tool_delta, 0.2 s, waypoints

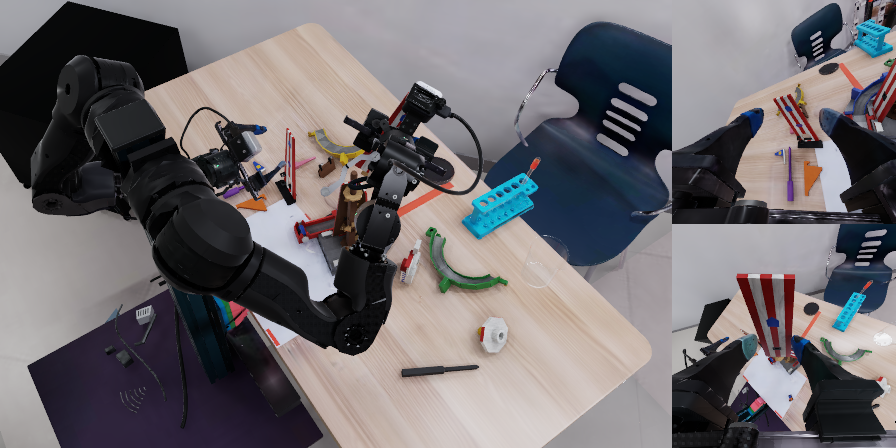R 101 717 674, 10 56 82, 88 33 -33, 43. L -114 900 809, 75 21 62, 49 45 -75, 69. Camera 1094, 1 82 57, 100 -1 0

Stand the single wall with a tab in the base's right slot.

R465511500498495491457 L480500500494494492501
